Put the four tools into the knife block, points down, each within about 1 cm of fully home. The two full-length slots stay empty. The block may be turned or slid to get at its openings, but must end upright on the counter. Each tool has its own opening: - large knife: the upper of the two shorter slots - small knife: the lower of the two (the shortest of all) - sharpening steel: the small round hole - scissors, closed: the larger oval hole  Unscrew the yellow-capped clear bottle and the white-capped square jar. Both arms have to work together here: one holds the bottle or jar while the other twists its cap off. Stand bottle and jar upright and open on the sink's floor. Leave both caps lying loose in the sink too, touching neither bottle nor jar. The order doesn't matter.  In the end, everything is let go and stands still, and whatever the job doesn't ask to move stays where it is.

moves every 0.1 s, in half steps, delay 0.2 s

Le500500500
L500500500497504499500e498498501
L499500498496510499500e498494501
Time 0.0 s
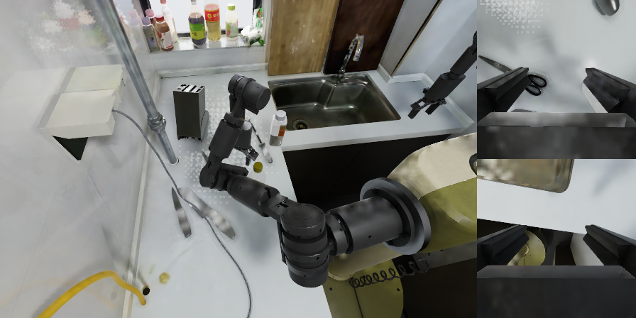C555 R703683435500600498596500528079e746645413 L501684374500600497589499454078e481650336

L499502498495514498500e498494501
L501502496494516496500e498494501
L500502494492520496500e496490501
L500502494490524495500e497486503
L502502493489528493500e497486503
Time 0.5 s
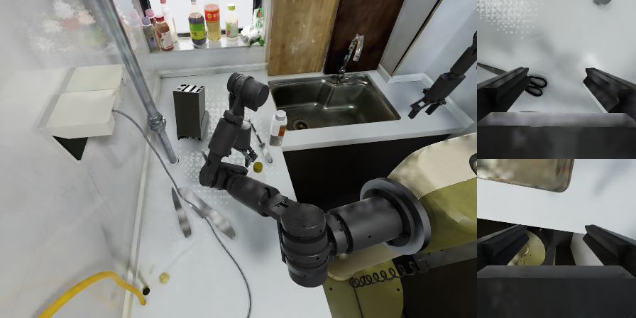C555 R703683435500600497596501528079e746645413 L501685373501600492582495443078e481649336

L501502491489530491500e497484503
L501502489488532489500e495482504
L501500489488534489500e495482504
L501500489487534487500e496480506
L502500489486534484500e495480504
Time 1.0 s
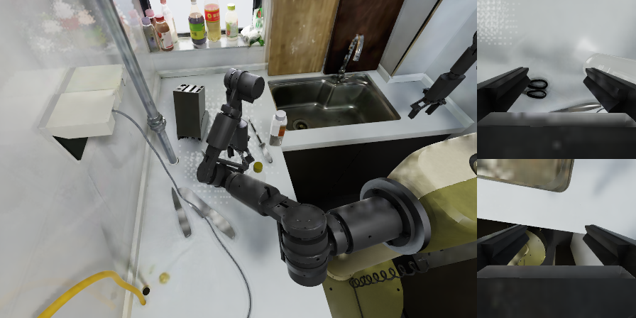C555 R703683435500600497596500528079e746645413 L501685370505598480560481422078e480645337

L502498487487536481500e495478504
L500496487489536480500e494480502
L500496487488534479500e495478504
L502496487490534476500e494478502
L502494489491534474500e494478502
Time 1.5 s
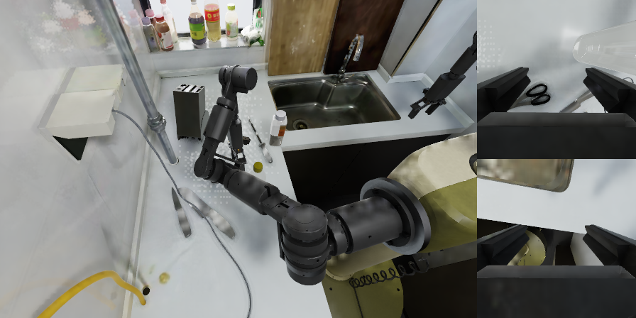C555 R703683435500600497596500528079e746645413 L502685366511593465525464410078e479639338

L502492489493532473500e496478501
L502490489495528472500e494478500
L503490490496528470500e496478499
L502490493498526469500e496478499
L502490493500524470500e496478499
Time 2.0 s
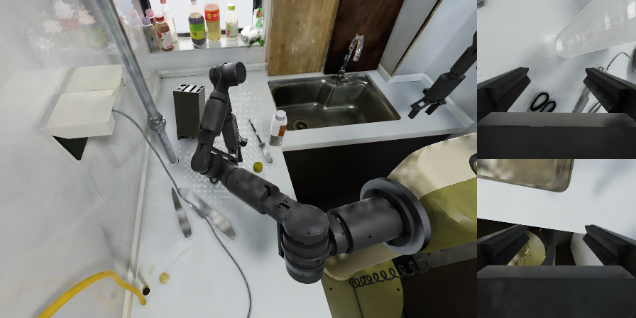C555 R703683435500600497596500528079e746645413 L502684362521586453485455412078e477633339

L502488495502522470500e496480499
L501488497504520469500e496480499
L501488497505518471500e496480499
L502488499505516473500e497480499
L500490500508514474500e497482499
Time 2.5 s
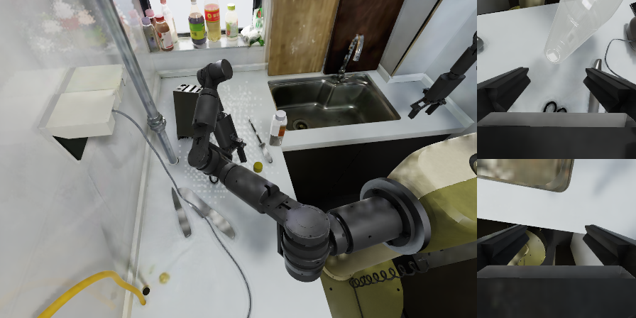C555 R703683435500600497596500528079e746645413 L503681361534578447452466419078e476628339

L501490502509512476500e497484497
L501490502509512478500e498484501
L501490502508510480500e497486499
L499490504509508482500e500486500
L499492504509506484500e499488498
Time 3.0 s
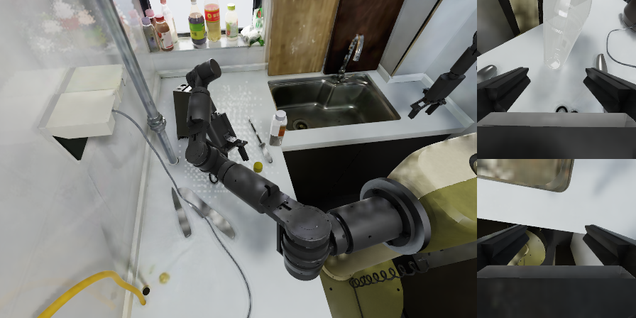C555 R703683435500600497596500528079e746645413 L503678360544572447435485425078e476623338

L499494504506504487500e499492498
L499494504505504490500e501494502
L499496503504502492500e497494497
Le497496497
Le497500497
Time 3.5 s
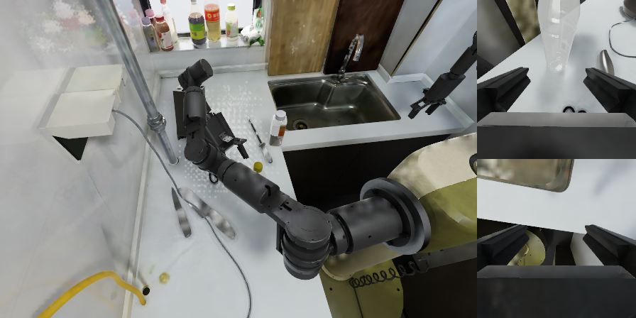C555 R703683435500600497596500528079e746645413 L503677361551569449430498428078e476621338

hold
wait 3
L511502490496502493500
L523506480487502487500
L534512469481504481500
L542514462477506476500
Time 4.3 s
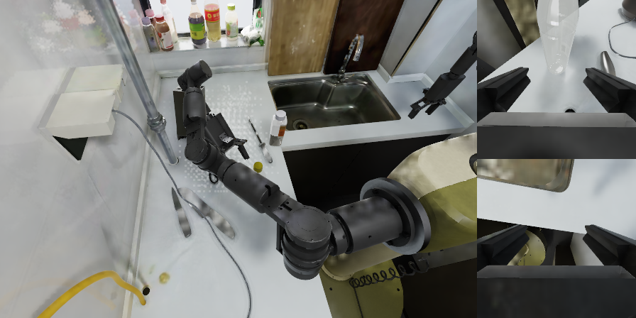C555 R703683435500600497596500528079e746645413 L504677360553566447430499429078e476622339

L540514461480506479500
L536512464485504486500
L531512468491502492500
L526510472496500495500
L526510472
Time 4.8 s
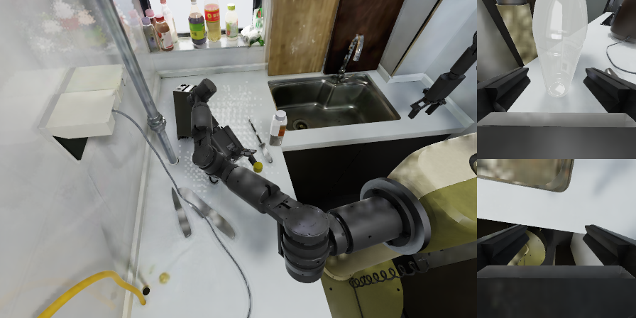C555 R703683435500600497596500528079e746645413 L514680350560547435427499432078e478632340

L524510473
L512506485
L503502497
hold
hold
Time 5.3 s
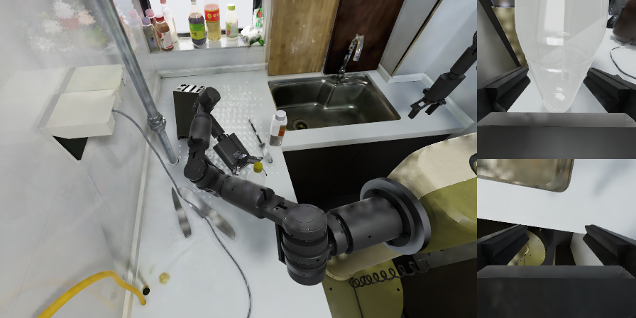C555 R703683435500600497596500528079e746645413 L520682345561545434427500432078e473637333

L500500500500500500460
L500500500500500500460
L500500500500500500460
L500500500500500500460
L500500500500500500460
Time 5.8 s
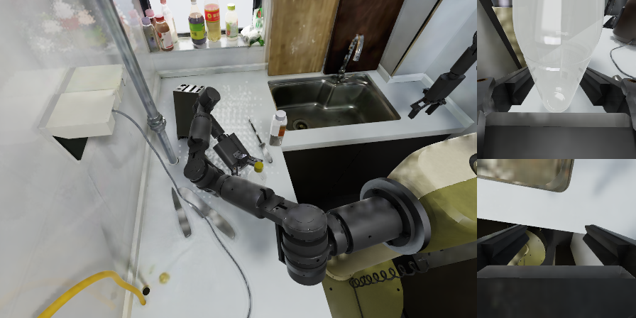C555 R703683435500600497596500528079e746645413 L520682345561545434427500432062e473637333

L500500500500500500460
L510476505
L522452509
L532450512
L534460512
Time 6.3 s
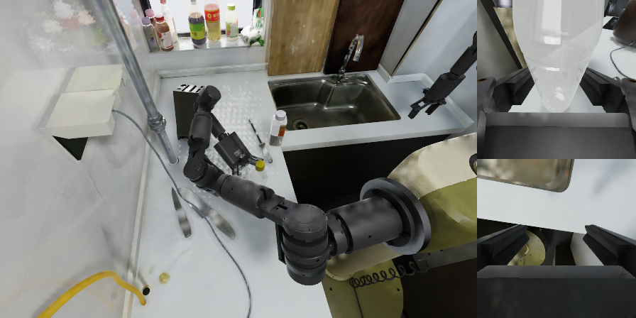C555 R703683435500600497596500528079e746645413 L521679345561545435427499431062e473636333

L519478506
L505494502e505510502
Le504512501
hold
hold
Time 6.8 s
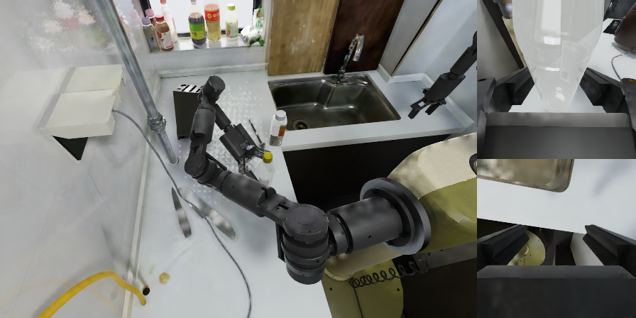C555 R703683435500600497596500528079e746645413 L526673347561545435427499431062e474634335

hold
hold
hold
R479492505499514503476 L529502517501492502490
R455484509499528503476 L559504537503482501490
R442476509499536503482 L578504549502476499490
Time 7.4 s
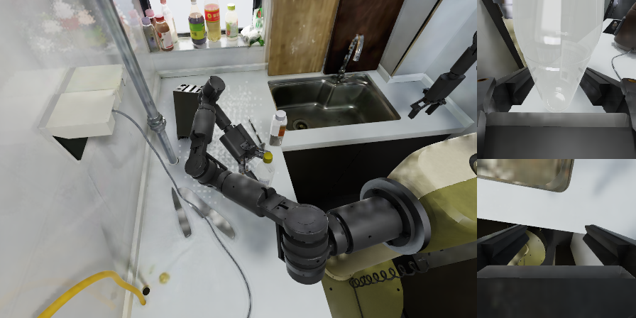C555 R703683435500600497597501526076e745645413 L527673348561545435428499431062e474634335

R436470511497540503500e462462517 L586504555502474499490
R433468508497542503505e462454517 L590504558502474499490
R431464509498542501500 L590502558500472500490e509530501
R431462502497542499500 L590500558500472500490e510532499
R434462499497542499500 L587502557502472499490
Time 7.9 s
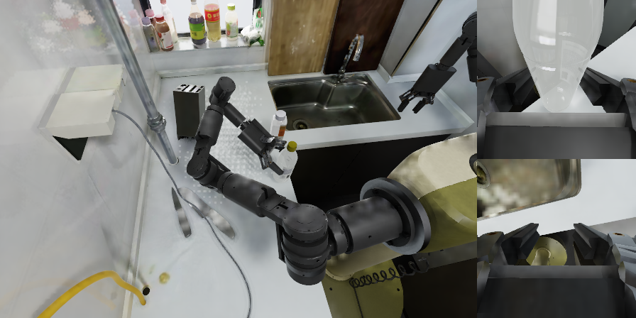C555 R687676438496600495599503488053e733638417 L549674362574547452446499416062e475637335

R434460497497542499500e449450507 L588500559502472499490
R435458495499544496500e453444504 L588502559500472500490
R437456494499542496500 L587500561500470500490
R435456490499542496500 L585500562500470500490
R437458488499542496500 L585500562502470499490
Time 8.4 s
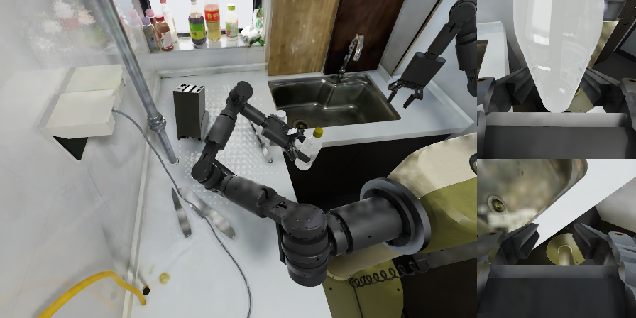C555 R669666437497600494585499447053e717627419 L573674378584548474471499404062e477643336

R440458487499542498500e450448490 L585500564502470499490
R442458484501542497500e453444486 L582502567502470499490e527528516
R442456484501542496500 L582502567502470499490e534532518
R441458482501544496500 L580506568502468499490
R442460480501544497500 L581504570502466499490
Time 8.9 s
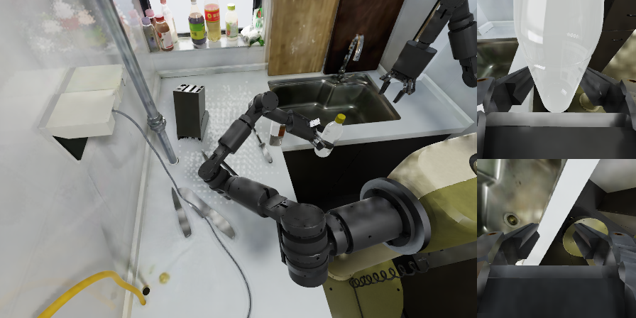C555 R653654434498600494555496417053e701615416 L596675395588548500500499400062e482647339

R444460479503542497500 L579506570502466499490e546528524
R444462479503542497500 L577508571502466499490e562542525
R446464478504542499500e460448465 L577514571504464501490
R450466479504540499500e466448463 L577512571506464500490
R456470481504534499500 L568512561506470500490e604580509
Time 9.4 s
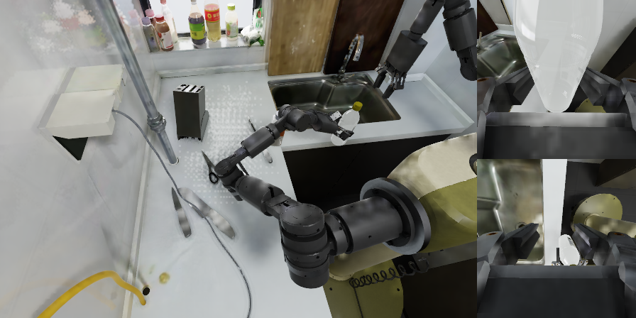C555 R638644428499600496514496401053e686602408 L618678414583548528534497406062e494655345

R460472482504532499500 L561512553506472500490e618596493
R479484488504518499500 L535510528502482499490
R495496498 L508498506
hold
hold
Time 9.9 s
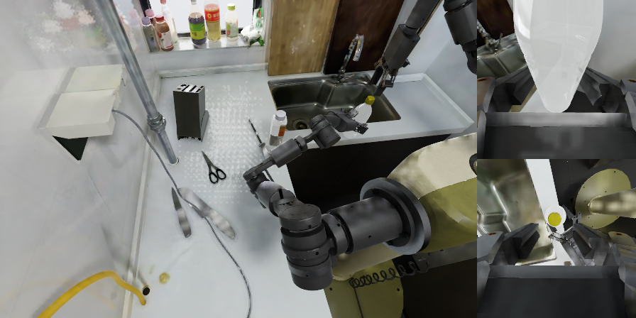C555 R628637424500600499488499401053e678593400 L632680426575547548554499416062e515668347

hold
hold
R504518501
R508538504
R510546505
R510548503
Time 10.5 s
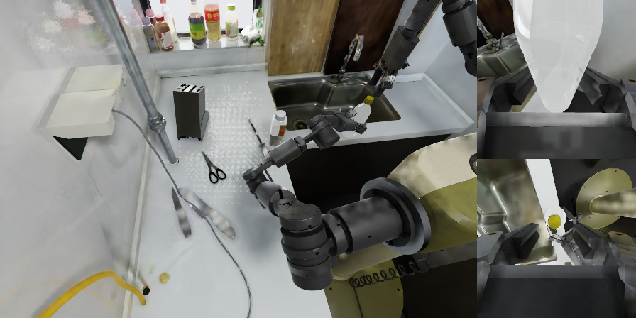C555 R629640425500600500488500401053e679596402 L632680426574547548554500416062e515668347

R505544502
R503538501
R502520499
R500506500
hold
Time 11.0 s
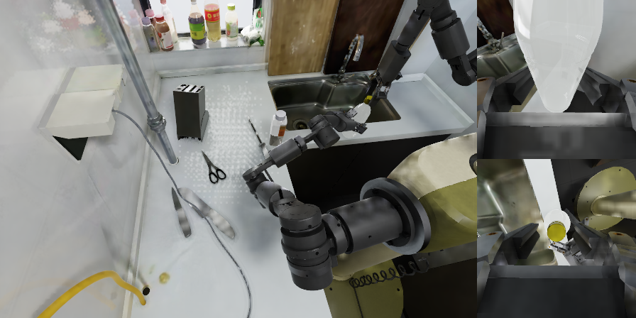C555 R631651425500600499488499401053e682607407 L632680426574547548554500416062e515668347

hold
R500500500500500500460
R500500500500500500460
R500500500500500500460
R500500500500500500474
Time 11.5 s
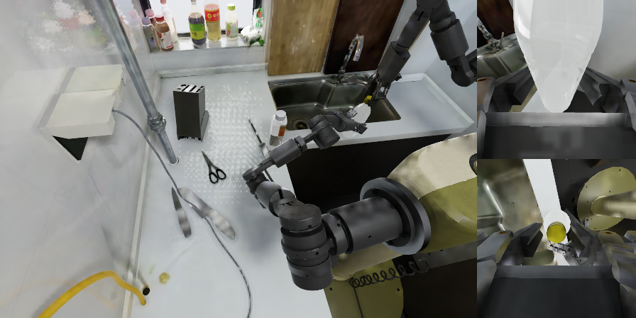C555 R631651425500600499488499401035e682608407 L632680426574547548555500416062e515668347

R500500500500500500474
R500500500500500500474
R500498500500454500490
R500496500500408500490
R500496500498400501490
R500496500498400501490
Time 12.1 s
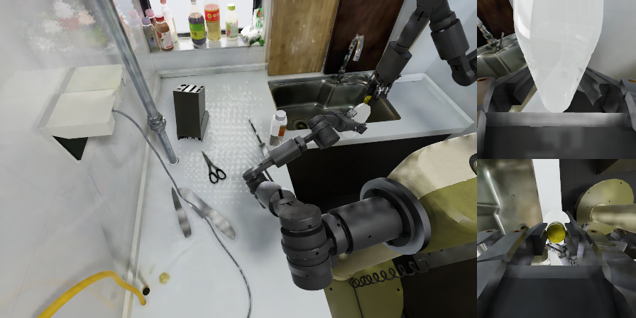C555 R631651425500600499514499401026e682607407 L632680426574547548555500416062e515668347

R500496500500400500490
R499496498500402500490
R499494498500402500490
R500494500500400500490
R502496499500400500490
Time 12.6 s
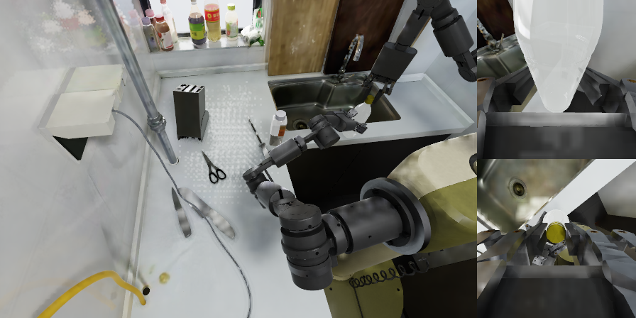C555 R631650426500600499591500458026e684603407 L632680426574546548554500416062e515668347

R501496497500400500490
R500496500500400500490
R500496500500400500490
R501496497498402501490
R502496499500402500490
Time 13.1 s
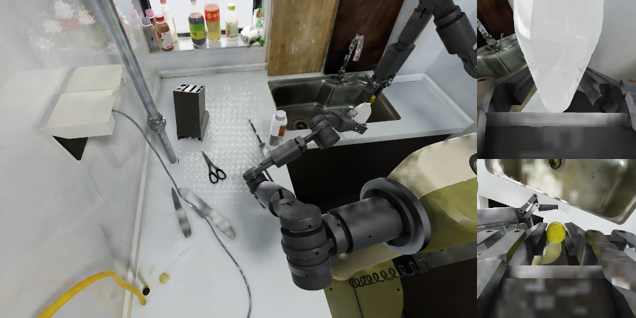C555 R630649425500600500584500554026e686600407 L632680426574547548554500416062e515668347

R502484499500446500490
R502470499499492498490
R502468499
R502466499
R500480500
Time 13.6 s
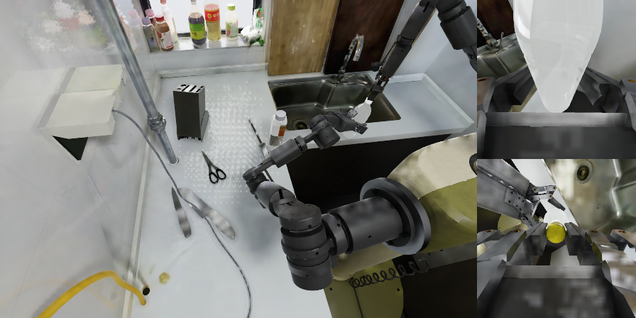C555 R631645426500600499545501589026e686595405 L632680426574547548555499416062e515668347

R499494498
hold
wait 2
R510496530504504505490
R518490559508508510490
R520512576508508510490
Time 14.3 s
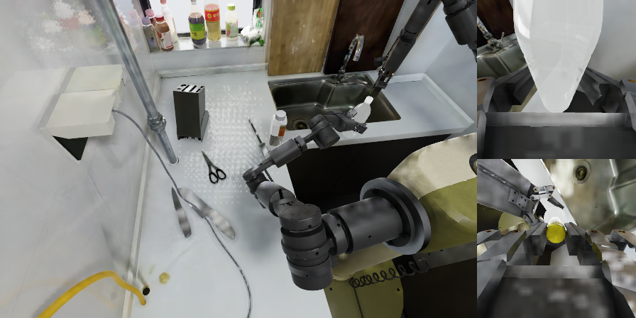C555 R631641427500600500546500589026e686592404 L632680426574547548555499416062e515668347

R518538583507508508490
R513564574506508504490
R509580563503508503490
R506588553503506503490
R502590548503504501490
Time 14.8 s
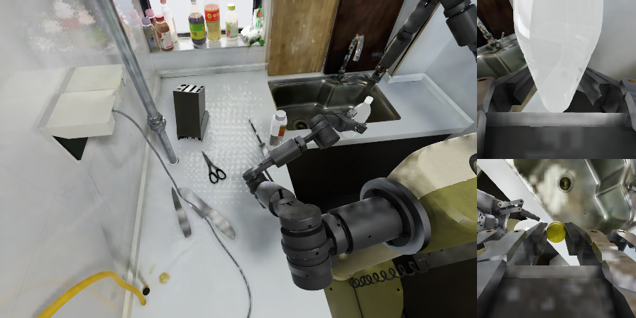C555 R635650446493600506552498585026e694599410 L632680426574547548555499416062e515668347

R503592546503504501490
R502594544503504503490
R504596541503504503490
R503596539505506502490
R502596537505506502490
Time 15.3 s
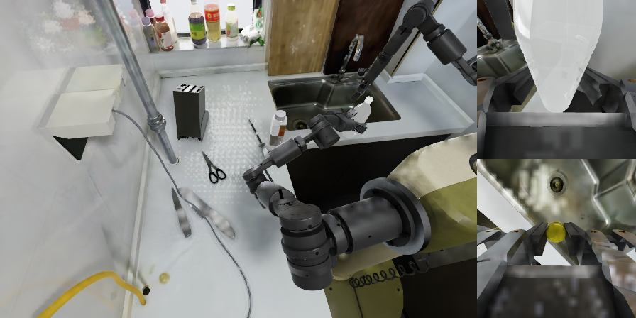C555 R635675458491599510556497583026e699614415 L632680426574547548555499416062e515668347

R503596535505504502490
R505596534508504504490
R505596534508504504490
R507598533508504504490
R507598532508504506490
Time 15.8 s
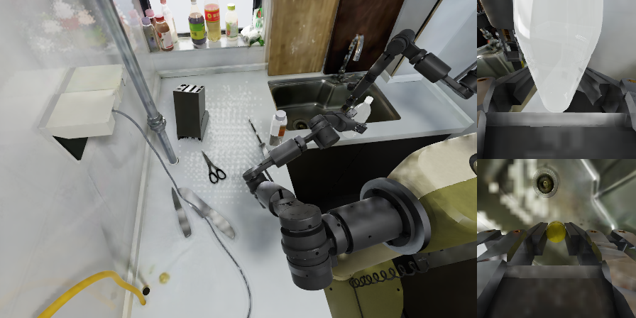C555 R636701469488598517560494580026e703630416 L632680426574547548555499416062e515668347

R508600531508504506490
R508598529508504506490
R508596525508502506490
R510594524510502505490
R506578513505502502490
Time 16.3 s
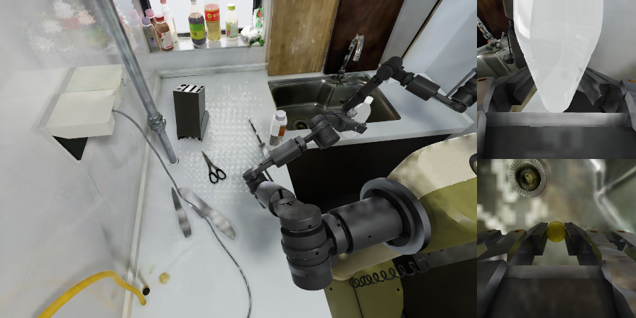C555 R637727477483595525563491577026e708645414 L632680426574547548555499416062e515668347

R503564501
R500554500e488530485
R496548499e487528486
R499528498
R499506498
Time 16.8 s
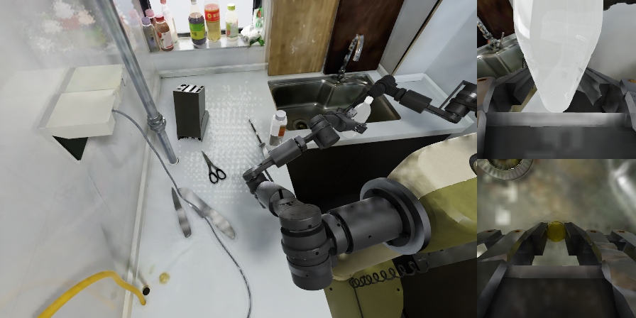C555 R639746480483594528564489576026e708654411 L632680426574547548555499416062e515668347

hold
hold
R500500500500500500525
R500500500500500500525
R500498500500500500523
R500500500500500500508
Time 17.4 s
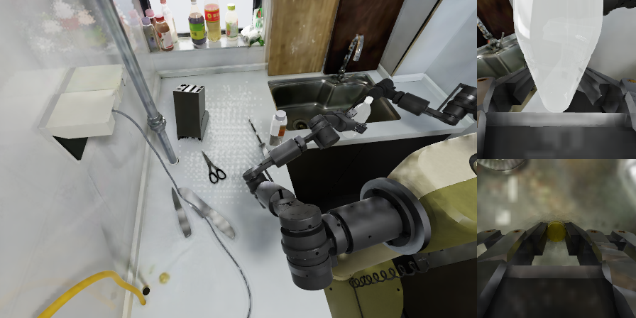C555 R639749480483594528564489576034e707656410 L632680426574547548555499416062e515668347

hold
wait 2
R500474500
R500448500
R494426494498502501500
R486410484496506501500
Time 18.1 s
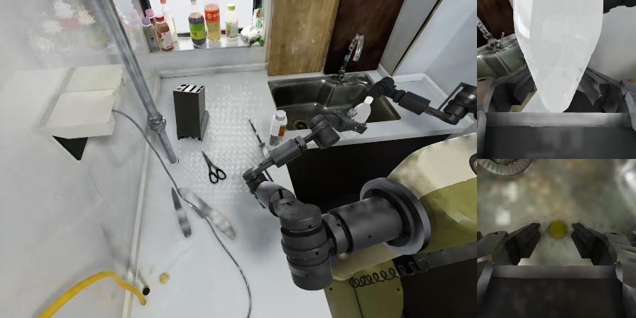C555 R639745479482594528564489576049e708654410 L632680426574547548555499416062e515668347

R480402477495508504500
R478402472495508504500
R478402467494510502500
R478402467492510503500
R476402468495508504500
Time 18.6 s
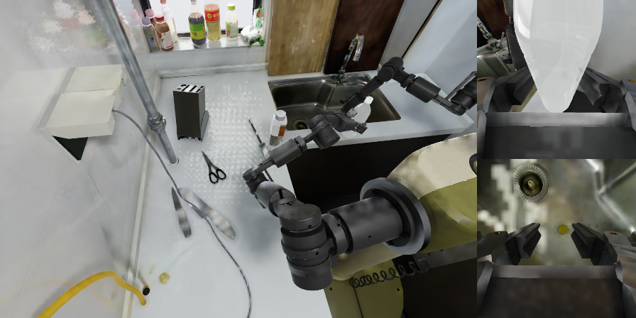C555 R635720474482595525569494572049e709645414 L632680426574547548555499416062e515668347

R478402465498508505500
R481404462498508505500
R481404462498510505500
R482404460498510505500
R484402459498508505500
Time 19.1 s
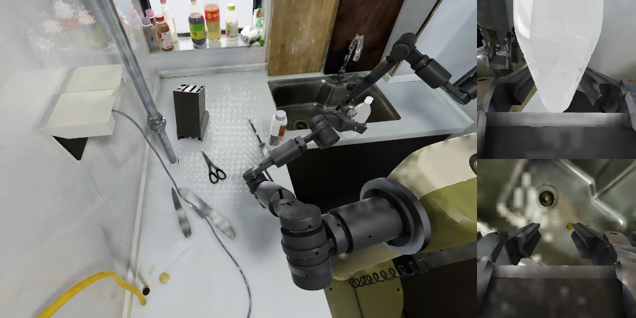C555 R629694464481595523576500565049e706633416 L632680426574547548555499416062e515668347

R487402456499508504500
R488406453499508504500
R491408450499508504500
R493408448501510504500e477462493
R497412442501510504500e476464491
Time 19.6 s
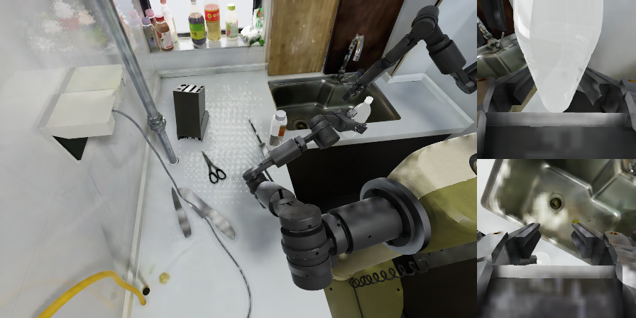C555 R625668452479595523582504558049e702621416 L632680426574547548555499416062e515668347

R501416436501508504500
R515432427501508497500
R525446418500508494500
R531468424501506491500
R535490431501504491500
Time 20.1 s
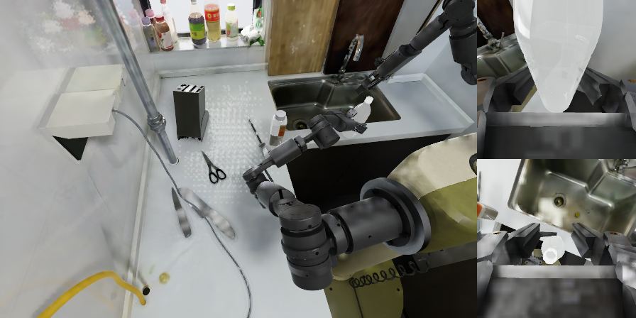C555 R627646435480595526587505549049e696611414 L632680426574547548555499416062e515668347

R521498461
R504498492
hold
hold
R495514504
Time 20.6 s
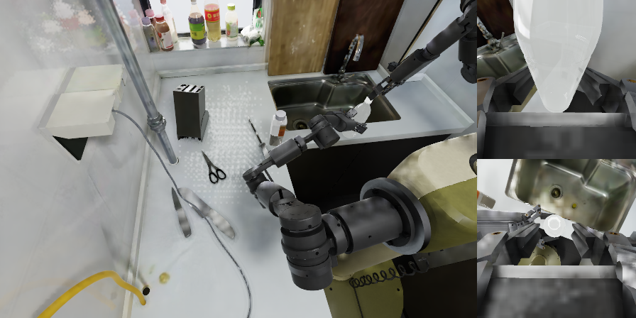C555 R632643423485595527588500547049e693609413 L632680426574547548555499416062e515668347

R488530508
R489534510
R491532510
R494530508
R496528508e510508505
R498516505e510500503
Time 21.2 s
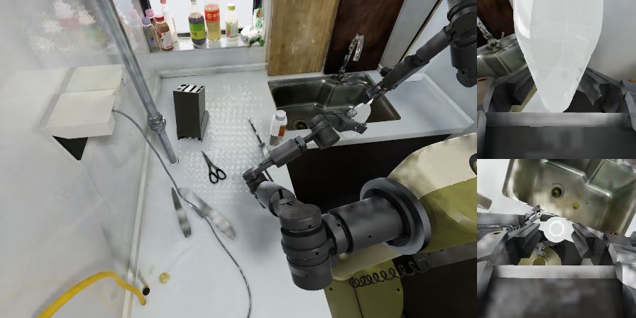C555 R630650425485595527588500547049e694613413 L632680426574547548555499416062e515668347

hold
hold
hold
R500500500500500500460
R500500500500500500460
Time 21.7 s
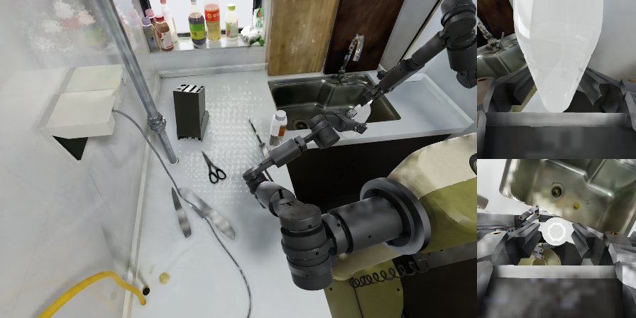C555 R629653426485595527588500548049e695615414 L632680426574547548555499416062e515668347

R500500500500500500462
R500500500499500498477
R500500500500500500477
R500500500500500500477
hold
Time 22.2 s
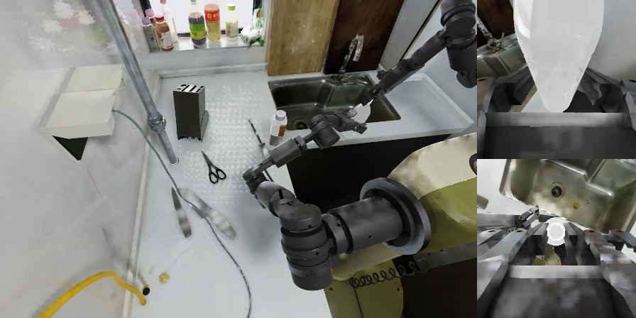C555 R629653426485595526588500547023e695614414 L632680426574546548555499416062e515668347

hold
hold
hold
L500502500500502500516
L500500500500502500516
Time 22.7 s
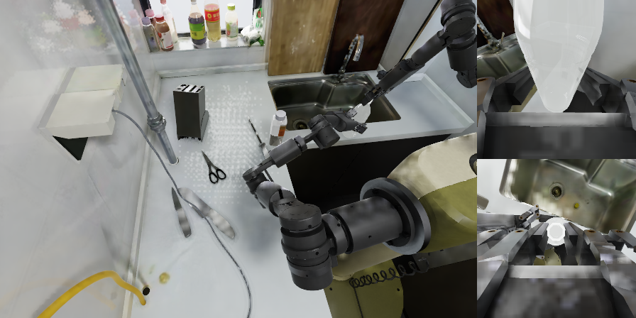C555 R629653426485595526588500547023e695614414 L632680426574547548555499416062e515668347

L500500500500500500515
L500502500499498498508
hold
hold
hold
